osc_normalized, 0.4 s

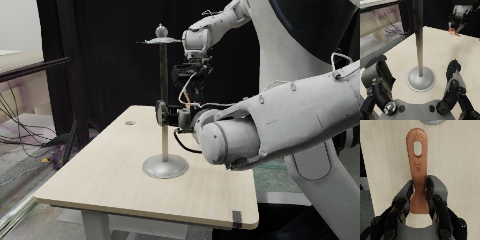R 290 -118 158, -1 52 -85, 100 -5 -4, 23. L 281 212 229, 56 -83 -6, -83 -56 -1, 101. Camera 161 845 450, 17 -92 -36, -98 -18 0

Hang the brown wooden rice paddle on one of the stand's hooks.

[0.104, 0.154, 0.344, 0.447, -0.014, 0.011, 1.00, 0.000, 0.000, 0.000, 0.000, 0.000, 0.000, -0.70]
